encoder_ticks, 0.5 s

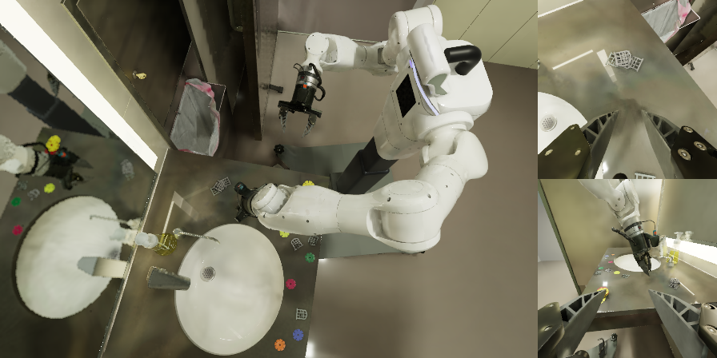R joints -101 -68 97 -128 10 33 68, 353 -16 142, 35 90 -26, 93 -37 0, 58. L joints 142 58 -110 -89 -109 23 -21, 530 176 42, 29 -31 -91, -71 -70 1, 39. Camera 479 437 1071, -3 -31 -95, -100 10 0
898,1277,3147,589,2162,2426,2816,58,3659,2709,794,1035,811,2309,1804,39

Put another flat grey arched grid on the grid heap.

898,1277,3147,589,2162,2426,2816,58,3554,2632,905,924,910,2242,1760,38
